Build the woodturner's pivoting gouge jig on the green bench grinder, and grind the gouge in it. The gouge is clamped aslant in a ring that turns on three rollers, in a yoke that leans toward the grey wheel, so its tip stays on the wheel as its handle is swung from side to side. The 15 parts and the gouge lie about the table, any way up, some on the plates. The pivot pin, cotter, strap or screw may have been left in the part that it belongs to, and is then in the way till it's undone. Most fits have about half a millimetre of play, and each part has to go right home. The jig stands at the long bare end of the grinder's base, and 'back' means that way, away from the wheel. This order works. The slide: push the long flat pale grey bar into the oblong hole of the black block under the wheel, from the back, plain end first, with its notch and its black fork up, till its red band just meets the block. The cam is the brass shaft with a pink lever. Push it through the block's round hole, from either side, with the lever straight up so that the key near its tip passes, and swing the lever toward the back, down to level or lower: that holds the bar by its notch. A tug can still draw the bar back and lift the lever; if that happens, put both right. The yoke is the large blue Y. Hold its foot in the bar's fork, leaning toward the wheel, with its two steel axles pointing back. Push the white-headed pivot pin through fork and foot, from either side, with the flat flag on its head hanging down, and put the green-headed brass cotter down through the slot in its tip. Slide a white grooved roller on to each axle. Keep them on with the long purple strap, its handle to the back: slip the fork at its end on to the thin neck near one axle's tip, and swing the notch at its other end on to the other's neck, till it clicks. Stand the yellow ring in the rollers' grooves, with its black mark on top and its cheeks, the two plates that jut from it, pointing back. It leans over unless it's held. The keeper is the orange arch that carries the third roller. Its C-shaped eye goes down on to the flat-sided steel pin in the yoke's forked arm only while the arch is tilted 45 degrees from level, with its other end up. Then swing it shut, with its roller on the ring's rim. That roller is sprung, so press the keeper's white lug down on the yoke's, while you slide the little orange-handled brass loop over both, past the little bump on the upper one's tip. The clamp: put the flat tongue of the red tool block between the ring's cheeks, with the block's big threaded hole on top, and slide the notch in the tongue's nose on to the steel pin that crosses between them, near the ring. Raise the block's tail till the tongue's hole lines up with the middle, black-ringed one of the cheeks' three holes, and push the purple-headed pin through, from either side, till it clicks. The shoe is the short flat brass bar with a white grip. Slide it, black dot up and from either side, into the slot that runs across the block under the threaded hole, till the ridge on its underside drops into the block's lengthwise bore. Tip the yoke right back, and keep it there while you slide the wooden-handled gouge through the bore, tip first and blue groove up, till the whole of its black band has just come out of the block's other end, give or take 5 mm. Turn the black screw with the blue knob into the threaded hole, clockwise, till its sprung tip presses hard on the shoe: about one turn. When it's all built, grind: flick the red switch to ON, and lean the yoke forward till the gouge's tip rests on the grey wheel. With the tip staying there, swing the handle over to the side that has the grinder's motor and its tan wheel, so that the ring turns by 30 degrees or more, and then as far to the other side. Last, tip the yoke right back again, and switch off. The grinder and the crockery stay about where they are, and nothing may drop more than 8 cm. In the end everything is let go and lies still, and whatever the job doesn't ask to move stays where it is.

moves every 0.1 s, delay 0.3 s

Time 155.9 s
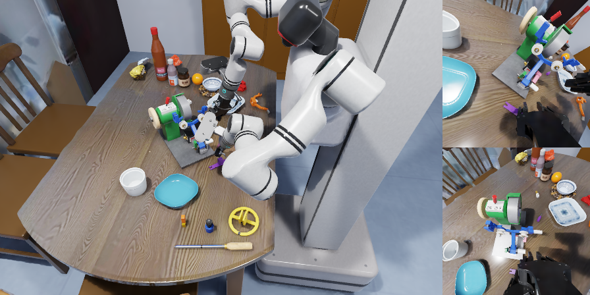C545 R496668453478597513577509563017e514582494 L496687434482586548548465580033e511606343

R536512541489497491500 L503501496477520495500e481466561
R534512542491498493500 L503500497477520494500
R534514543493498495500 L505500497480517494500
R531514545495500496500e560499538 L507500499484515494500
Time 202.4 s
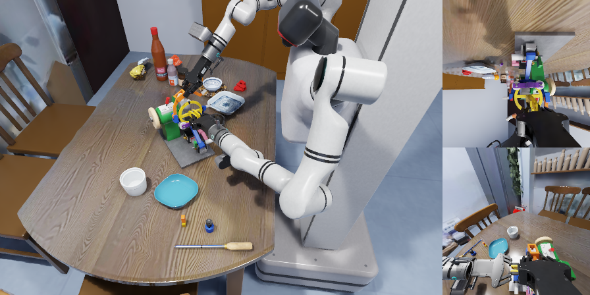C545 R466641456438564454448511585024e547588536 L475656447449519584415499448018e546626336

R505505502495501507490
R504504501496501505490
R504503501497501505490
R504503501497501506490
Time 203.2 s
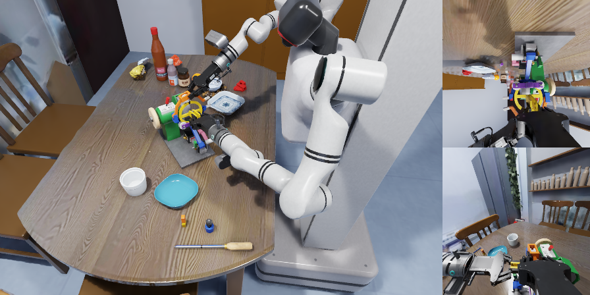C545 R469643458428549450449511585024e565602536 L475656447449519584415499448018e546626336

R501502500499500502490
R503503500497500505490
R504504500496501506490
R504504501496501506490
R503504500496501505490
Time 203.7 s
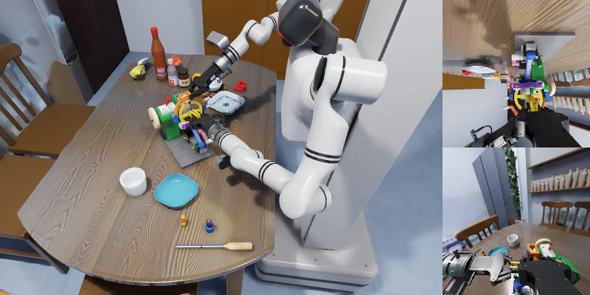C545 R469644458427546450448511585024e568604535 L475656447449519584415499448018e546626336

R503504500496501505490
R502503500497500504490
R502502500498500503490
hold
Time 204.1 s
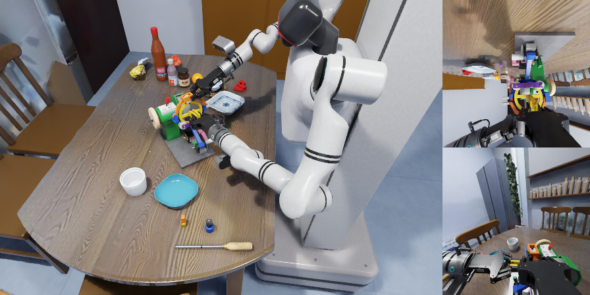C545 R471646458423537448449511585024e575608533 L475656447449519584415499448018e546626336

hold
hold
hold
L500500499500500500514
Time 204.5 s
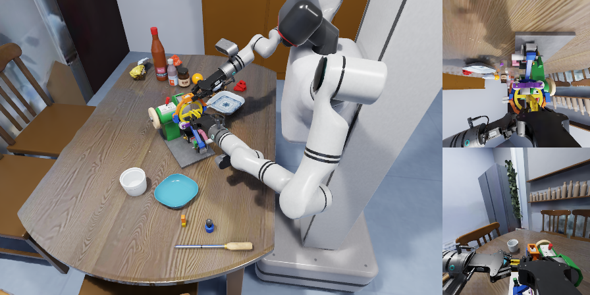C545 R471646459422534448448511585024e578609532 L475656447449519584415499448018e546626336

L500500499500500500508
L500500500500500500506
L501496502
L501496502
L501496502
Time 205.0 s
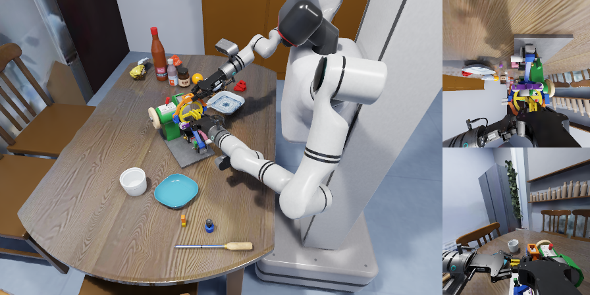C545 R471646458422534448448511585024e578609532 L475658447448520583415499447026e546626336

L501495502
L501496502
L501496502
L501496502
L501496502
L501496502
L501496502
L501497501
L501498501
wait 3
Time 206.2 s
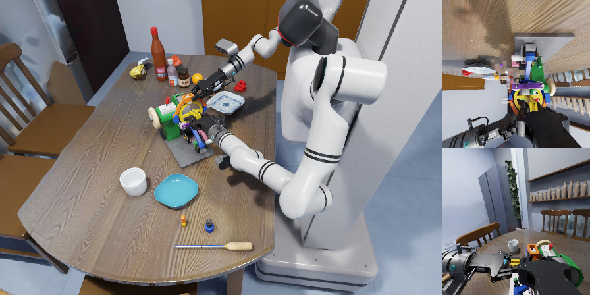C545 R471646458422534448448511585024e578609532 L475657447449520583415499448026e547626335

L504499490499500499500
L508498480499499498500
L506505468496496494500
L504510464494495489500
L499516457492492485500
L495520452490490482500
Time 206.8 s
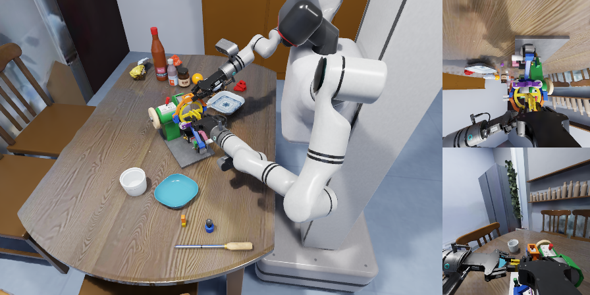C545 R471646458422534448448511585024e578609532 L478656441448523582416502446026e548622330

L493522449489488480500
L492521448488487480500
L492521447487486480500e466458481
L492520447487485481500e462456487
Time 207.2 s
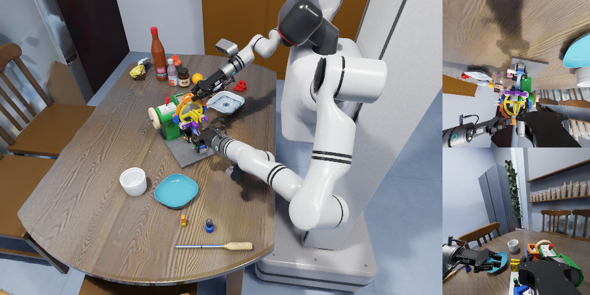C545 R471646458422534448448511585024e578609532 L477663423446545571426515434026e544612320

L490519447486485484500
L491519448487484484500
L492519449488482484500
L491518448487481485500e470471507
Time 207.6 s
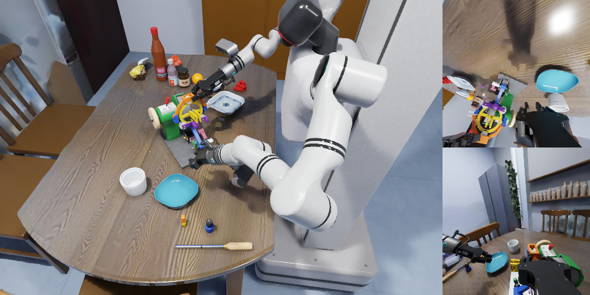C545 R471646458422534448448511585024e578609532 L474673399450573546452521415026e531596315

L492518449487481486500e470474511
L489516450487482488500
L492514458489483489500
L494512465490485491500
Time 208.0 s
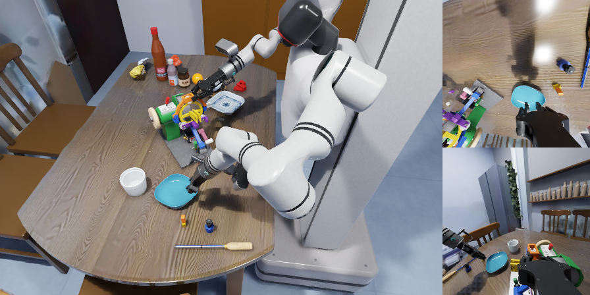C545 R471646458422534448448511585024e578609532 L472680381458588523477514404026e522588316

L497508478493490494500
L498506485496493496500
L499503494498497498500
L500501498
